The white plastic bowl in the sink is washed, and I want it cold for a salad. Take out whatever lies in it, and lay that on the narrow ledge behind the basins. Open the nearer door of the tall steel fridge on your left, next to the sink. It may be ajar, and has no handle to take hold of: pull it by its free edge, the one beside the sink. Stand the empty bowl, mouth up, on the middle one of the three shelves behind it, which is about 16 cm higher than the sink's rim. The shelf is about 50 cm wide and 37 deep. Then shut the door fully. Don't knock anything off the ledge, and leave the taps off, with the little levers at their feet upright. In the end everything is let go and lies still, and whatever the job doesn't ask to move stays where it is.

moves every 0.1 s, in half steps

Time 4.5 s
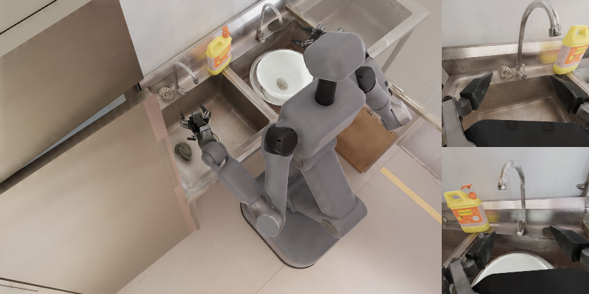C566 R593870569421527555557500582089e699881454 L466872467463527589592500539088e554880338

R505518491509494502500
R510538485517490504500
R517570480519488503500
R516576477523486501500e506478458
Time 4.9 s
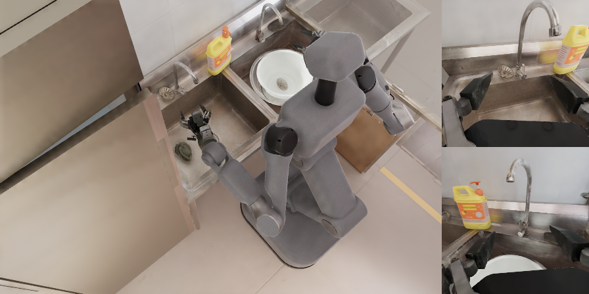C566 R594874566417517552551490585089e700879448 L466872467463527589592500539088e554880338

R515582476522486495500e506482471
R512586476521488491500
R507582480519492487500
R503580481519494484500
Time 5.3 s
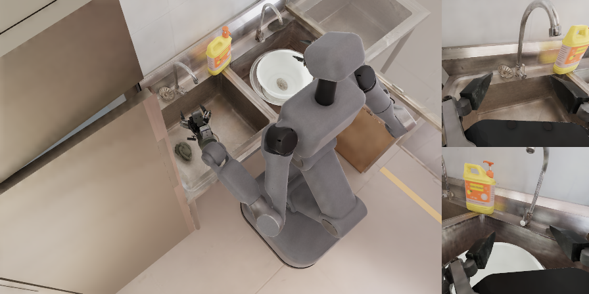C566 R596891561413514547542469586089e700877444 L466872467463527589592500539088e554880338

R497574482518494481500
R496576483515494479500
R494574485512496476500
R493574486510498472500
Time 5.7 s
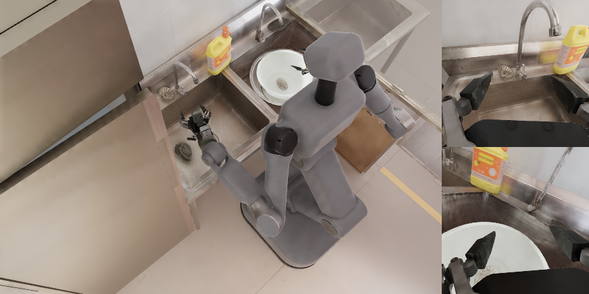C566 R596904559414521546533455583089e700877443 L466872467463527589592500539088e554880338

R489572485507498470500e512492507
R487570484506498468500e512492513
R486568486500498466500
R485568487497500466500
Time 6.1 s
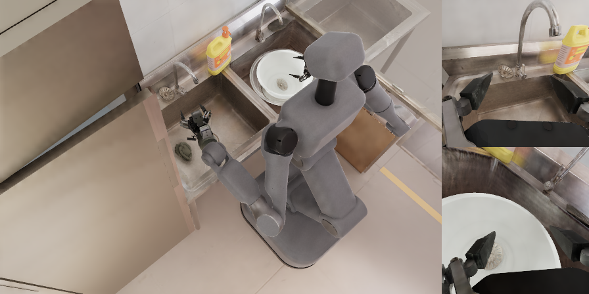C566 R594922556423543547519445581089e701876447 L466872467463527589592500539088e554880338

R482560490494498466500
R482560490489496467500
R484554494486494467500
R484552497483494467500
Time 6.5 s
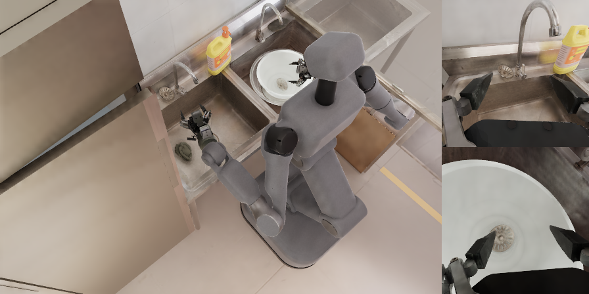C566 R593934555435563542506449586089e702878455 L466872467463527589592500539088e554880338

R487546500480494470500
R489542501477494475500
R493524505486496486500
R496520507486494488500
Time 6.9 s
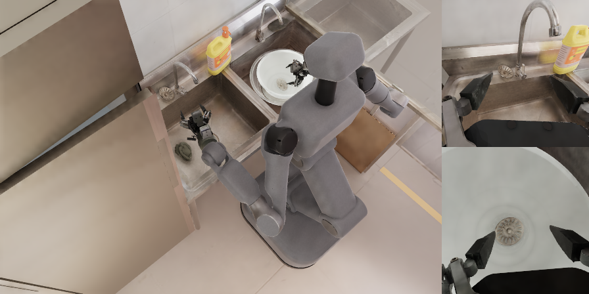C566 R592943554446579529494463593089e700881473 L466872467463527589592500539088e554880338

R503530500479494485500
R501524508483496486500
R499518507485496490500e477512546
R500518503484496491500e475514536
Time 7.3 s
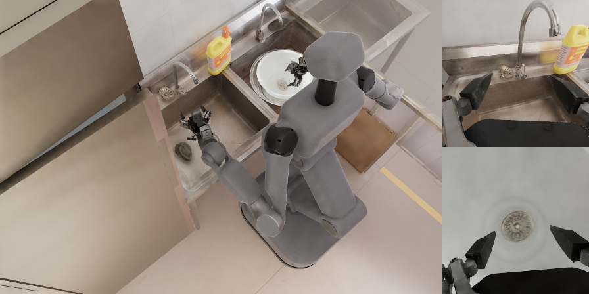C566 R592948554453587516488476596089e698882484 L466872467463527589592500539088e554880338

R501516508485496493500
R502514507487496494500
R505514507487496494500
R505514504485496493500
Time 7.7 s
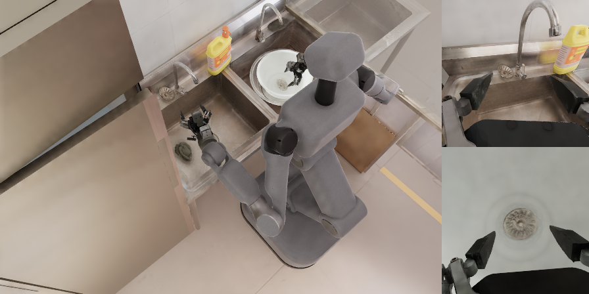C566 R593951555456590506485486598089e695883491 L466872467463527589592500539088e554880338

R503512505487498494500e478508526
R500506506494500498500e484510510
R497502503
hold
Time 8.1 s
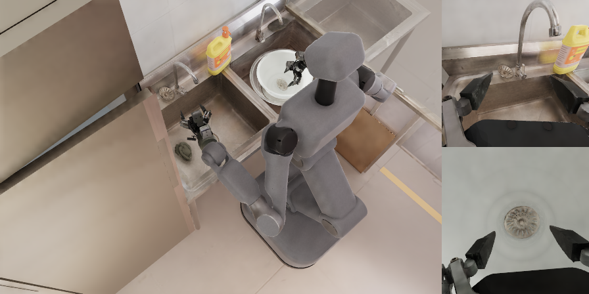C566 R593952555458591501484491598089e692884494 L466872467463527589592500539088e554880338

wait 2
R497514503
R493530505
R490540499500498500500
R488542498
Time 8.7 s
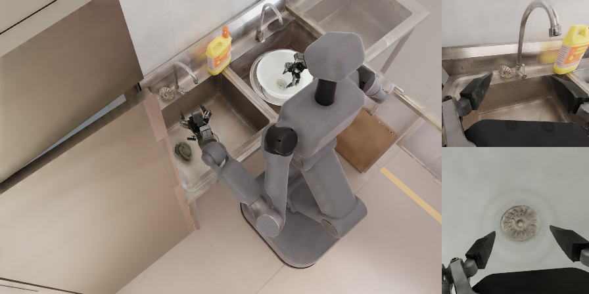C566 R592958556458591502483491598089e690886494 L466872467463527589592500539088e554880338

R488540498
R487536500
R487530500
R488526498e476520491
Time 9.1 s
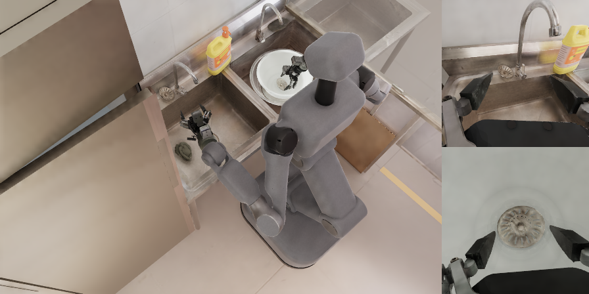C566 R590964556458591501483491598089e687888493 L466872467463527589592500539088e554880338

R491520498e478520489
R490514497
R496506502500500500479
R499502502500498500479
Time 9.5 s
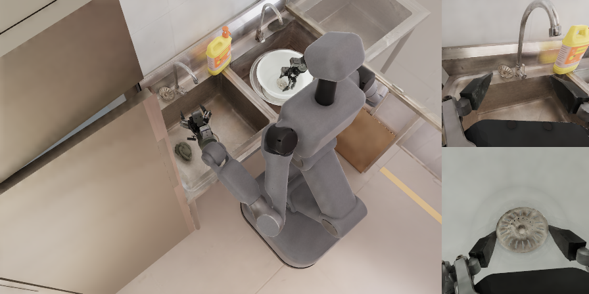C566 R588966556458591501483491598080e684890492 L466872467463527589592500539088e554880338

R498502499500498500484
R500502497500500500491
R500502497498500499491
R503502497498500499491
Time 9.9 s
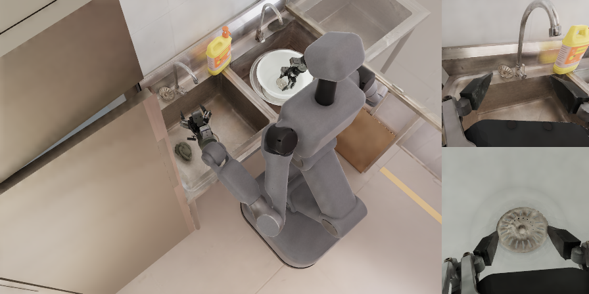C566 R588966556458591501483491598077e685890492 L466872467463527589592500539088e554880338

R505472497
R508442499
R508416506
R510410506
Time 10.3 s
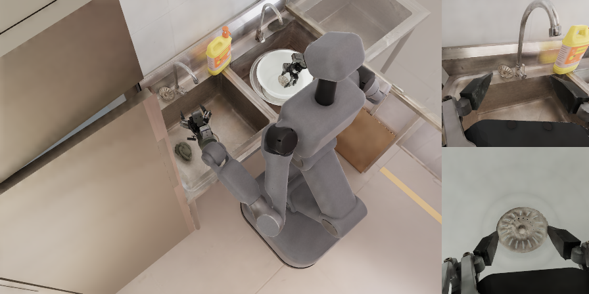C566 R589958555458591500483492598077e687888494 L466872467463527589592500539088e554880338

R509420505
R506432505
R503462503
R502484504
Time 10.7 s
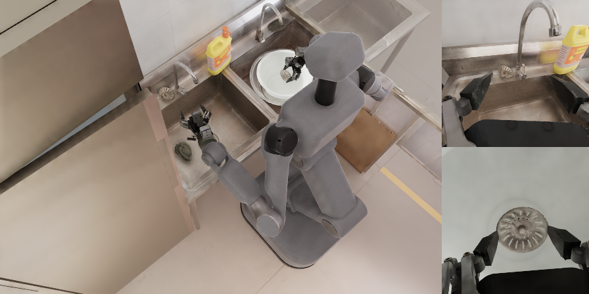C566 R591945556458591501482491598077e690884496 L466872467463527589592500539088e555880338

hold
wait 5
R482490506507494501490 L493506489502492507500
R465482510516488500490 L487510476503484515500
R449472514521482500490 L489518467504478517494
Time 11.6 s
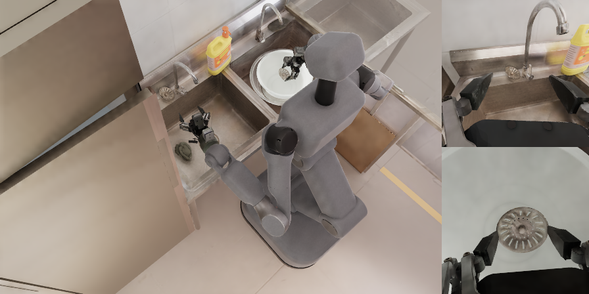C566 R588943557458591504479487597077e690884498 L464873464456523587589505544088e560880338

R442468514524480499490 L488518464505474519494e581484497
R436464517524480499490 L489518460503472518485e578480498
R436464514523478498490 L492518460501472517488
R438460518524478497490 L491514458501470517482
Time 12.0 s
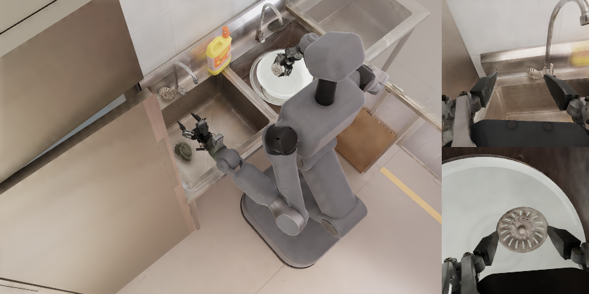C566 R576936561459590514464470589077e685884506 L460875454433512574574518564073e578877339

R439458517522478495490 L492512457501470517487
R439458517521476494490 L492508454500470516481e536470488
R439458519521476494490 L493508452498468514487e518468479
R441458521521478494490 L500508453497470513481
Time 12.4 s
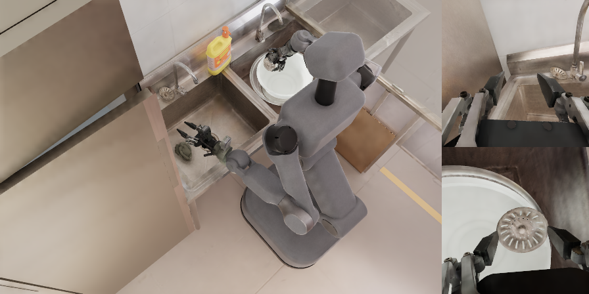C566 R567930564460589520451461578077e678882515 L457876444418503558556527578054e585874339

R444458520519478493490 L500504450498468512487
R442458522519476490490 L498500446498466509481e513492500
R441458524521476491490e450470563 L498498449498466509487e495492491
R440458525521476491490e450464563 L503498450495468509481
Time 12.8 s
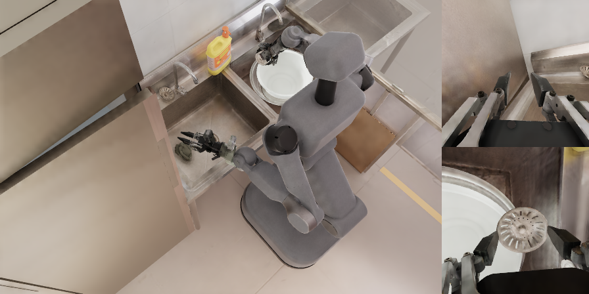C566 R555921568462589527436454561077e668878527 L456875431406496533529534589031e590873341

R444460529522476487490 L503498447496468507486
R445460532522476487490 L502496444496466507481e498512509
R441462529522474487490 L505496444495464506487e482514500
R443466533521476484490e442452553 L508494450495468506482
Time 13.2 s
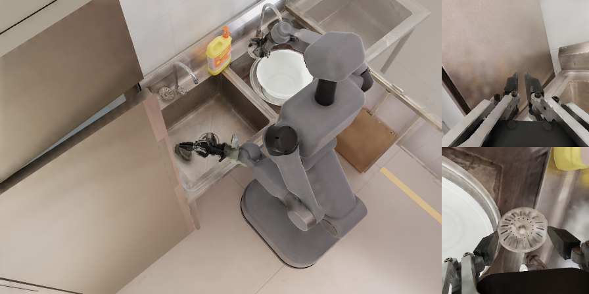C566 R545914574466588534422454542077e657872536 L457873418401491508504538592009e591876344

R442466532521476484490e441442555 L508492447496466505487
R447468539524476484490 L509492445495464503494e485528521
R449474538523476482490 L510490448495466506500e468528513
R457488529517482486490 L510488454492468506500
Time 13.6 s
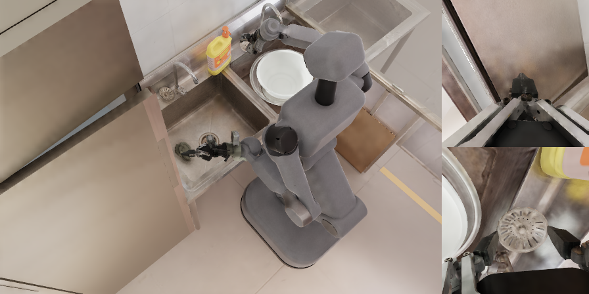C566 R535909581470586542411459522077e646864543 L459871406403486482478542588000e589882349

R464494527515486489490e464458527 L513490451493466505500
R476508519508492494490e481460523 L516488450493464505500e476534529
R488514521507496495490 L516488450493464505500e465534526
R494522516 L514486462492470506500
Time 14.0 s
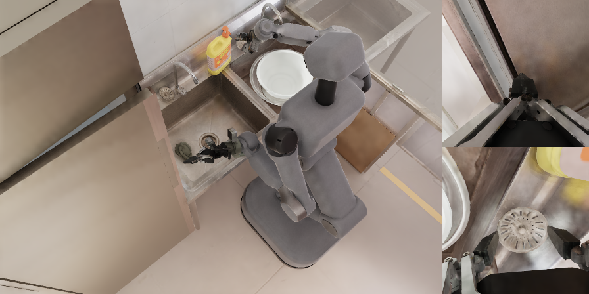C566 R531911585471585545409461515077e642859546 L462868395411481459455545577000e586889356

R492526509 L517488462491468505500
R495522506e498484509 L513492466492472504500
R497522503e499480510 L509492474495478503500
R501508508501500498514 L506496484497488503500
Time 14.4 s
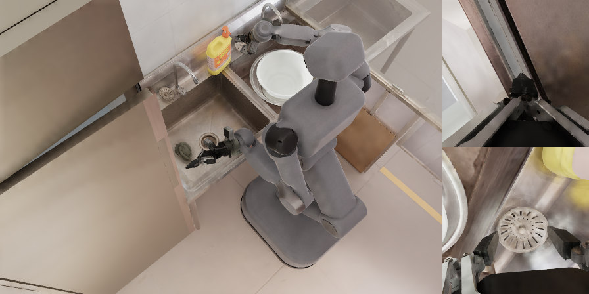C566 R530915586471585544409462515077e642858547 L465866389419477446442548566000e586893364

R499502504501500498512 L501500496
R497498503500500500510
hold
hold
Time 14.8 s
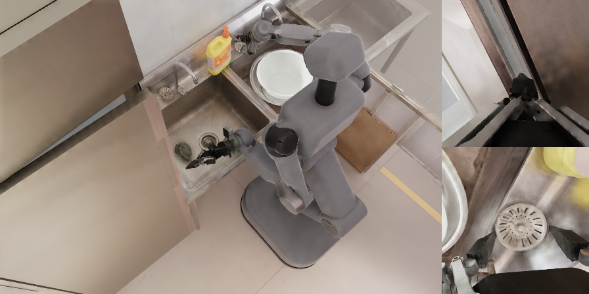C566 R530915586472585544409462515087e641857547 L465866388420476444440547565000e586894365

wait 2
R502488494
R506480490
R506478490
R505480494e508474512
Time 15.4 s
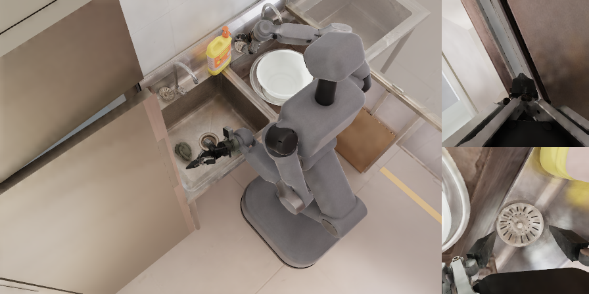C566 R531912584472585544409462515087e642856548 L465866388420476444440547565000e586894365

R505484494e510468513
R507484498
R505486494
R506488492
